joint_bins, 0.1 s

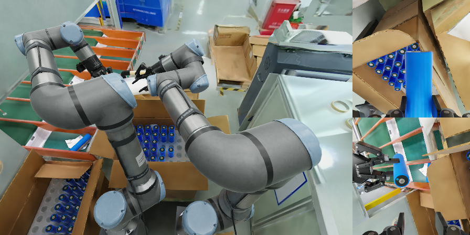R joints -64 -93 -101 -54 139 48, 478 150 500, -11 78 -62, -26 -62 -74, 44. L joints -53 -114 -66 -121 76 -27, 532 315 416, -25 -49 -83, 92 -39 -5, 34. Camera -124 -67 1063, 62 4 -79, 10 -99 3

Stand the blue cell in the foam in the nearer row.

129 127 127 132 128 130 127 129 131 125 127 126 124 0
